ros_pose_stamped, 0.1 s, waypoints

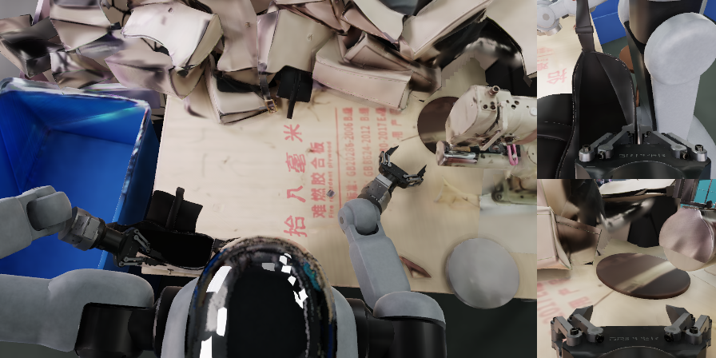R 499 -398 30, 73 -60 -32, -60 -79 10, 91. L 133 239 149, -20 -74 -65, -96 26 0, 8. Camera -2 1 1238, 32 0 -95, 6 -100 2
right_pose: {position: {x: 0.4986, y: -0.3982, z: 0.0302}, orientation: {x: 0.778, y: -0.234, z: 0.538, w: 0.224}}
right_gripper: {position: 0.0913}
left_pose: {position: {x: 0.1334, y: 0.2385, z: 0.1488}, orientation: {x: 0.551, y: -0.721, z: 0.254, w: 0.335}}
left_gripper: {position: 0.0080}

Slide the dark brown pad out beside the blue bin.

right_pose: {position: {x: 0.5646, y: -0.4032, z: 0.0232}, orientation: {x: 0.776, y: -0.228, z: 0.550, w: 0.206}}
right_gripper: {position: 0.0911}
left_pose: {position: {x: 0.1343, y: 0.2362, z: 0.1505}, orientation: {x: 0.548, y: -0.721, z: 0.259, w: 0.335}}
left_gripper: {position: 0.0000}
